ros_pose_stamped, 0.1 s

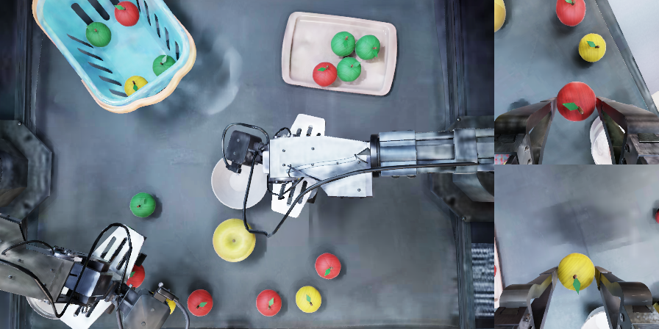R -3 -121 88, 0 -30 -95, -95 29 -9, 46. L -176 188 95, -23 -9 -97, -84 52 15, 44. Camera -34 -9 719, 7 0 -100, -1 -100 0
right_pose: {position: {x: -0.0031, y: -0.1213, z: 0.0880}, orientation: {x: 0.582, y: -0.799, z: 0.121, w: 0.090}}
right_gripper: {position: 0.0456}
left_pose: {position: {x: -0.1765, y: 0.1885, z: 0.0948}, orientation: {x: 0.491, y: -0.862, z: -0.016, w: 0.125}}
left_gripper: {position: 0.0441}

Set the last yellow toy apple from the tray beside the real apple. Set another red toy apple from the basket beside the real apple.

right_pose: {position: {x: -0.0054, y: -0.1231, z: 0.0720}, orientation: {x: 0.587, y: -0.795, z: 0.124, w: 0.091}}
right_gripper: {position: 0.0304}
left_pose: {position: {x: -0.1808, y: 0.1905, z: 0.0694}, orientation: {x: 0.483, y: -0.866, z: -0.017, w: 0.125}}
left_gripper: {position: 0.0304}
